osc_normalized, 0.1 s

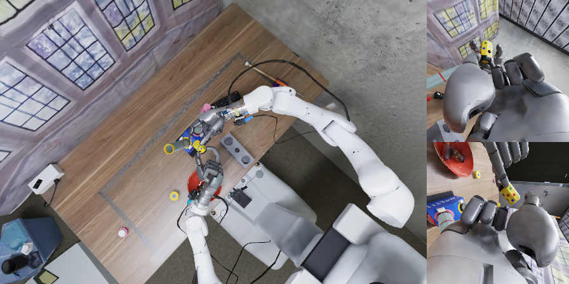R 531 11 321, -32 95 -6, -69 -19 70, 55, tips -55 -128 238, -51 -196 238, -17 -140 135, 2 -140 134, 18 -144 125. L 498 24 291, 86 -22 47, -44 -78 45, 28, tips -60 146 227, -59 185 228, -28 144 137, -6 147 132, 11 152 128. Camera 395 82 1123, 11 -13 -98, -74 -68 0

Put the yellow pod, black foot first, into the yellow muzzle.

[-0.006, 0.018, -0.001, 0.000, 0.000, 0.000, -0.23, 0.000, 0.000, 0.000, 0.000, 0.000, 0.000, 0.000, 0.000, 0.000, 0.000, 0.000, 0.000, 0.000, 0.000, 0.000, 0.000, 0.000, 0.000, 0.000, 0.000, 0.000, 1.00, 0.000, 0.000, 0.000, 0.000, 0.000, 0.000, 0.000, 0.000, 0.000, 0.000, 0.000, 0.000, 0.000, 0.000, 0.000]
